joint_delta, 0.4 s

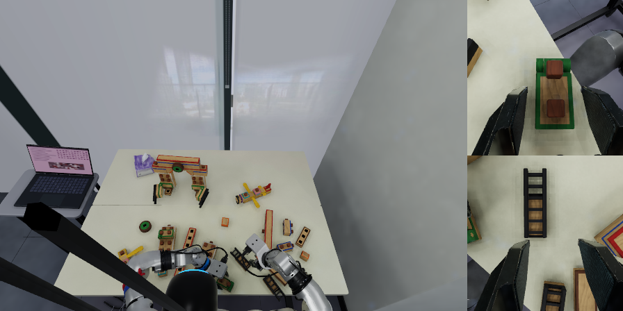R joints -26 -84 5 -30 80 71 13, 237 -181 102, 36 32 -88, 67 -74 0, 41. L joints -78 41 -85 -10 -43 20 -43, 175 -60 37, -34 -62 -70, -88 47 1, 47. Camera -62 -68 1000, 68 -4 -73, -3 -100 2

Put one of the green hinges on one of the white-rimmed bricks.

R500500500500500500500501 L515476486524523488512501
